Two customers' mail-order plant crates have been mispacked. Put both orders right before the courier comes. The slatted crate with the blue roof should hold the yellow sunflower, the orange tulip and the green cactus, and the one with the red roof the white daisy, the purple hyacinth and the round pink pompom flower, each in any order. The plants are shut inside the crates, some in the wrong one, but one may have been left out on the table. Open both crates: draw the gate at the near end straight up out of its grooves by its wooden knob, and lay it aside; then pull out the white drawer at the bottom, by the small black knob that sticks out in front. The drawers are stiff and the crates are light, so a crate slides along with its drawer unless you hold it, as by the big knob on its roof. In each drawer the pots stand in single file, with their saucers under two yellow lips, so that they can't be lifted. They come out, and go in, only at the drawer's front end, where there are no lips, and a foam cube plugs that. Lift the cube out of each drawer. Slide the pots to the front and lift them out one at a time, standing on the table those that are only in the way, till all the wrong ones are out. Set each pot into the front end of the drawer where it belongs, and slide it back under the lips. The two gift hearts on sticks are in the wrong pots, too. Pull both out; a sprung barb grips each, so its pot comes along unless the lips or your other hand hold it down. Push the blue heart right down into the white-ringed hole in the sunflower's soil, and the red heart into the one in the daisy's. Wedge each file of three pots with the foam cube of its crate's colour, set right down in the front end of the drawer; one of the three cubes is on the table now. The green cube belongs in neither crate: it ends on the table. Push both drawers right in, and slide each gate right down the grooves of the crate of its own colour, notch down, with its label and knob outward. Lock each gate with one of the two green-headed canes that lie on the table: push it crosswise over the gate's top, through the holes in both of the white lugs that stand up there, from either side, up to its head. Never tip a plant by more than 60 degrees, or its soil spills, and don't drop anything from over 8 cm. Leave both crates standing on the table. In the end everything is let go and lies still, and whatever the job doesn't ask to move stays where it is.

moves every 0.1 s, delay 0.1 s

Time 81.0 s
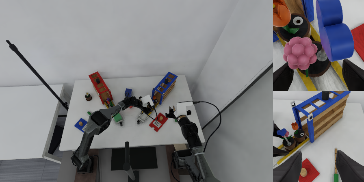C556 R550705354490556582599500512045 L516749380560577520533499406065

L506498507
L504495506
L504493506
L504493506
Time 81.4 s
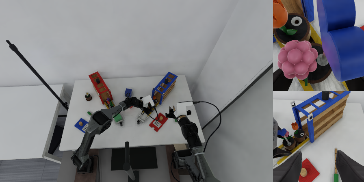C556 R550705354490556582599500512045 L518751381560577520533499406065

L503493506
L502495505
L501497503
L500499502
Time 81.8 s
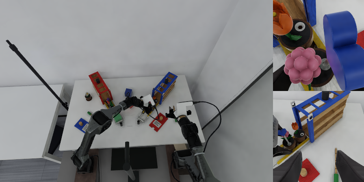C556 R550705354490556582599500512045 L518750382561576522534500406065

hold
hold
hold
L500500500500500500477
L500500500500500500477
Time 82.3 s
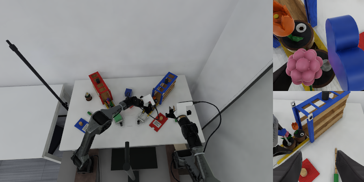C556 R550705354490556582599500512045 L519749382561576522535500406060

L500500500500500500488
hold
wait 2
L494500494
L489501488
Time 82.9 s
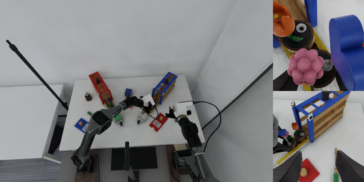C556 R550705354490556582599500512045 L518749382561576522535500406045

L482502479
L478503473
L476503470
L476503469499501501500
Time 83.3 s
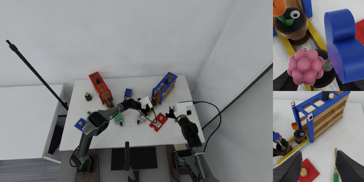C556 R550705354490556582599500512045 L513749376561576523535500406045

L476503469
L476504468
L480503472
L485503476
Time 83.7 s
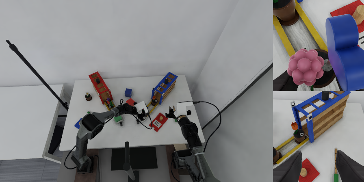C556 R550705354490556582599500512045 L506749368561576524536501407045

L492503484497502500500
L496503488497502500500
L499504491497502500500
L499504491497502500500
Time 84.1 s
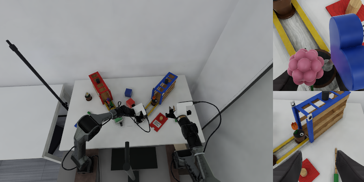C556 R550705354490556582599500512045 L503749365561575525536502407045

L499505491497502500500
L499505491497502501500
L499504493497502501500
L500502495
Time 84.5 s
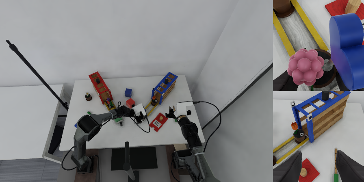C556 R550705354490556582599500512045 L503749364561576524536501407045

L500502495
L500501496
L500501498
hold
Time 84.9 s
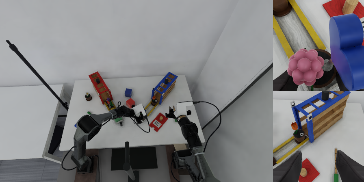C556 R550705354490556582599500512045 L503749363561576523535500406045

hold
hold
L500492500501500498500
L500483500503500497500
L500472505505499495500
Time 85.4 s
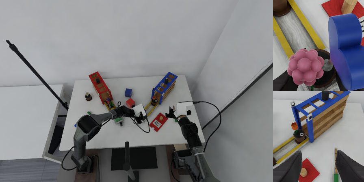C556 R550705354490556582599500512045 L503749363561576522534500406045

L500463510506497494500
L503468534504493495500
L505476555502488496500
L502483575501484497500
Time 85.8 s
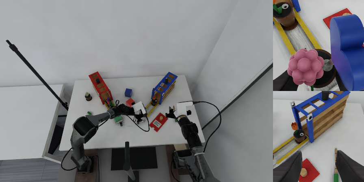C556 R550705354490556582599500512045 L504740367564572526535502407045

L497489583501482499500
L493494579501482499500
L491495573502482499500
L493500557503486499500
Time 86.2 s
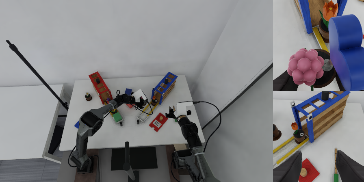C556 R550705354490556582599500512045 L503739389559573534550500413045

L496504545503489498500
L500507530503493499500
L501508521503495499500
L501506516503496499500
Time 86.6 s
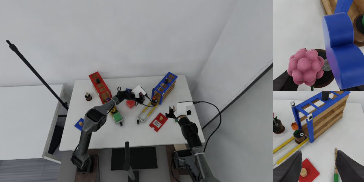C556 R550705354490556582599500512045 L500747399553576536557499418045

L501503515504496498500
L502498516505496498500
L502494516506497498500
L502496515505497498500
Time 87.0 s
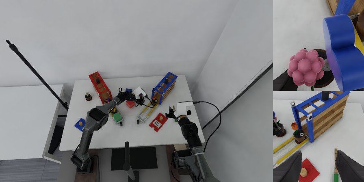C556 R550705354490556582599500512045 L500752399552578534558497418045

L501499514505497498500
L500498513504497498500
L500498512504497498500
L499498511504496498500
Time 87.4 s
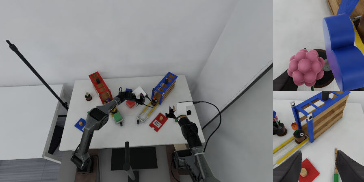C556 R550705354490556582599500512045 L501752400552578535558498418045

L499498511504496498500
L499498511504496498500
L499498511504496498500
L499498509503497499500
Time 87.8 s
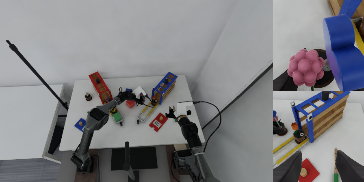C556 R550705354490556582599500512045 L501752401552577536558499419045

L499498506
L499498503
L499498503
L500498502
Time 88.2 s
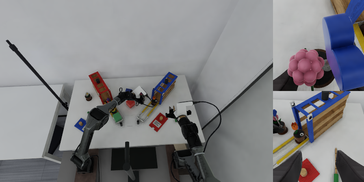C556 R550705354490556582599500512045 L501752402552576538560499420045

hold
hold
hold
hold
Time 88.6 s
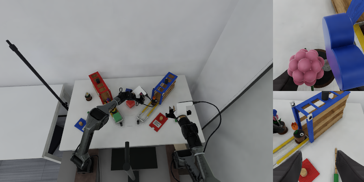C556 R550705354490556582599500512045 L501752403552576539560499420045

L500499500501501500521
L500499500500501500521
L500498500501500500512
L501496500
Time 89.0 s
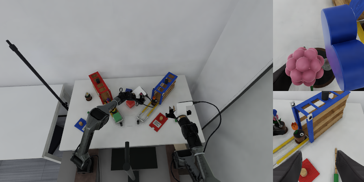C556 R550705354490556582599500512045 L501753403552577538560500420065

L501495500
L500496501
L495489497
L490483493
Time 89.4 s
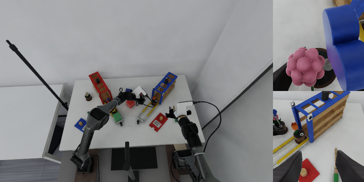C556 R550705354490556582599500512045 L501753403552577539560500420065

L482472486
L475464482
L474456477498498500500
L475453472496495500500
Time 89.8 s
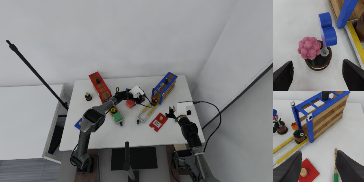C556 R550705354490556582599500512045 L495743398552576540561501421065

L478457470493489500500
L481463470491483501500
L483482466486478502500
L483499461482474503500
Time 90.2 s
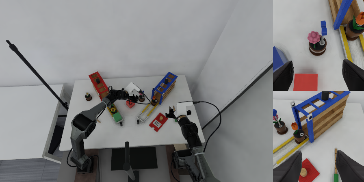C556 R550705354490556582599500512045 L488725390547577543571496430065

L480518456478471505500
L478530454476468506500
L473533455477465508500
L469532456480463509500
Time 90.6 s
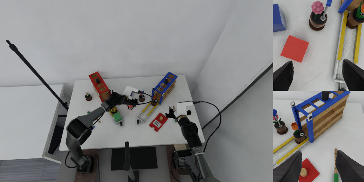C556 R550705354490556582599500512045 L482726376532587538590485460065

L463527460485461511500
L460525464489460512500
L457520469494459513500
L455518473498459514500
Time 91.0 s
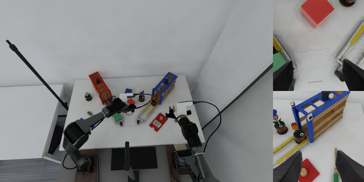C556 R550705354490556582599500512045 L474730362512593534599486505065

L457514479501464514500
L459512484503469514500
L465511490503478513500
L470510493503484513500
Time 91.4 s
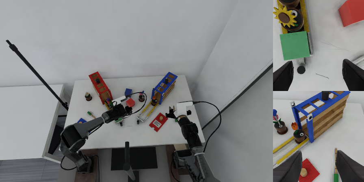C556 R550705354490556582599500512045 L465730354494593536589489543065

L476511496501492513500
L480512498500496513500
L481513499499499513500
L482513499499500513500
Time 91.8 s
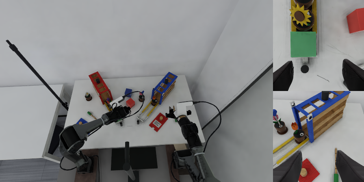C556 R550705354490556582599500512045 L463730353490592538584488552065

L483513499498501513500
L483512499498501513500
L486512500498500511500
L490510500499500508500
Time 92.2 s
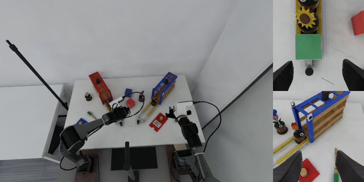C556 R550705354490556582599500512045 L461731353485592537585493552065

L495506500499500504500
L497502499
hold
hold
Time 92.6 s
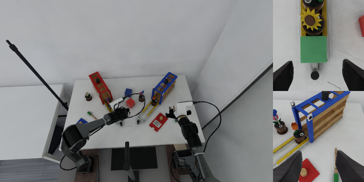C556 R550705354490556582599500512045 L459733353481591536585497552065

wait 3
L497509501500500500505
L494518503500501500505
L492530508
L492537513
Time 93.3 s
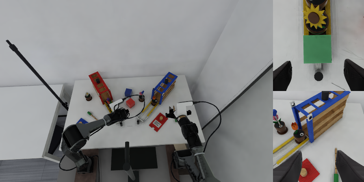C556 R550705354490556582599500512045 L458736352480591535586499551070

L494535514
L496530513
L498522512
L499518510
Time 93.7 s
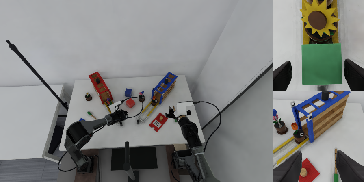C556 R550705354490556582599500512045 L454747355479591536586499551070

L500511507
L501505504
L501501503
L501500502
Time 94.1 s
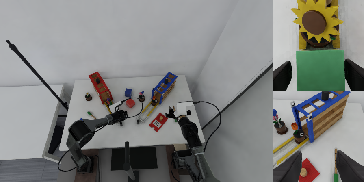C556 R550705354490556582599500512045 L454751357480591536586499551070

L501500502
L501500502
hold
hold
hold
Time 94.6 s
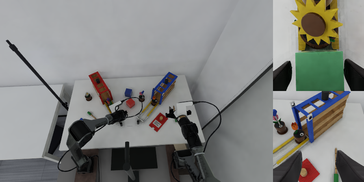C556 R550705354490556582599500512045 L454751357481591536586498551070

hold
hold
L501500500500500500475
L501500500500500500475
L500500500500500500486
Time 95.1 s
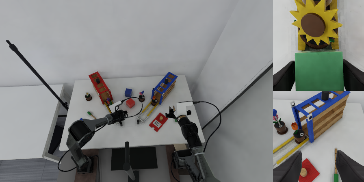C556 R550705354490556582599500512045 L454751357481591536586498551053

hold
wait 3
L501491500502500498500
L501481500504500496500
L499471495506501493500
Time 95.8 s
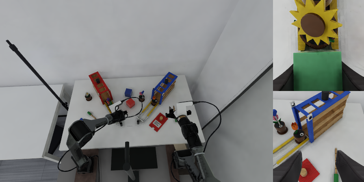C556 R550705354490556582599500512045 L454750357481591537586497551045

L496464490508501492500
L478476476505501494500
L464489464502502497500
L447501483498505500500
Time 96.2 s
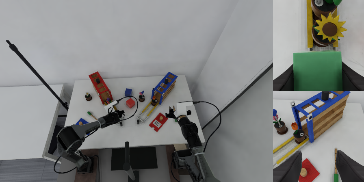C556 R550705354490556582599500512045 L450741352487590543585488551045

L438505508497508501500
L432504526499510502500
L432503529501512502500
L432500528503511503500
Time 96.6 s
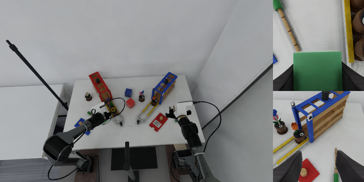C556 R550705354490556582599500512045 L427742353487591540588492547045

L433497529505510504500
L436494536506509504500
L438492544507508504500
L442492554507507503500
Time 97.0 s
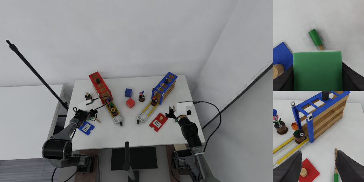C556 R550705354490556582599500512045 L402742359485590541592498539045

L444491562508506503500
L450493558508505502500
L455496551509504502500
L470506538506502500500
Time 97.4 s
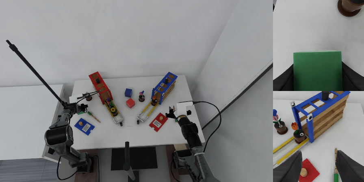C556 R550705354490556582599500512045 L383744372485590541595501532045

L482515529503500499500
L493515522502499498500
L498511519503499498500
L499505518505499498500
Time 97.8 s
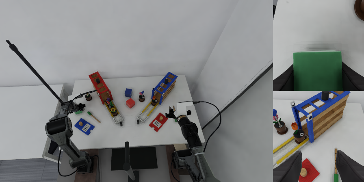C556 R550705354490556582599500512045 L377752376487592536596502529045

L499501518506498499500
L499497517507498499500
L499495516507497499500
L499493515507497499500
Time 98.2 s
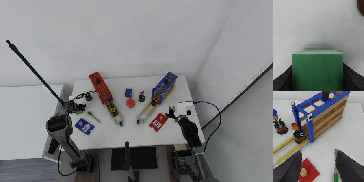C556 R550705354490556582599500512045 L377755376489593535596501528045

L499492515507497499500
L499492515507497499500
L499492515507497499500
L499492513506498500500
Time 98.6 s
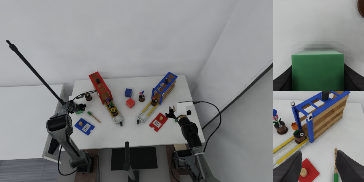C556 R550705354490556582599500512045 L377755377489593536596501529045

L499493509505499500500
L499495506503499500500
L500496503
L500497502
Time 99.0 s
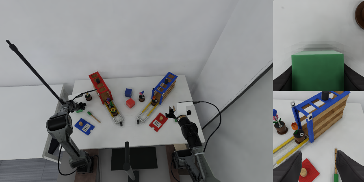C556 R550705354490556582599500512045 L377754380488591539595499531045

L500498501
L500498501
L500498501
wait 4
L500499500500501501526
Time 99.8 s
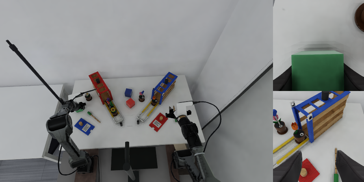C556 R550705354490556582599500512045 L377754380488591539595499531045

L500499500500501501526
L500499500500501500514
hold
hold
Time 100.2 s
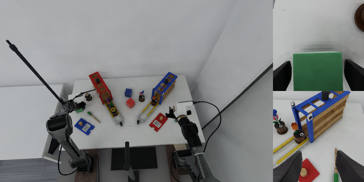C556 R550705354490556582599500512045 L377754380488591540595499531070

hold
L500492495
L501484491
L511471484
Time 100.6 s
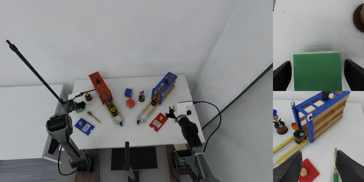C556 R550705354490556582599500512045 L377752380488591540596499530070

L521464479
L538464472498502499500
L554468468497504499500
L560473462497505499500
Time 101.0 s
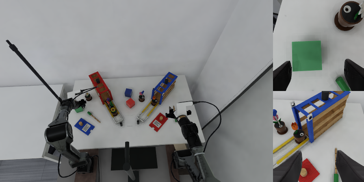C556 R550705354490556582599500512045 L385737376489589544596498529070

L560475457497504500500
L560481454497502501500
L560487454497501502500
L562497462498500503500
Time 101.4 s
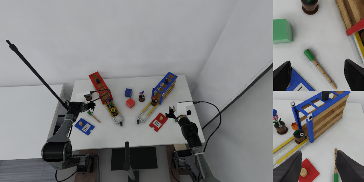C556 R550705354490556582599500512045 L407725365492588546597496523070

L564504470500499504500
L565513481502500505500
L565519489503500505500
L555524494503501506500
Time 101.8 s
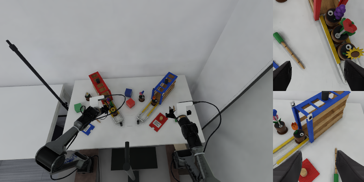C556 R550705354490556582599500512045 L432722357494586551598494521070

L546524498502501506500
L531519500502501506500
L521515501502501507500
L507511502502501507500
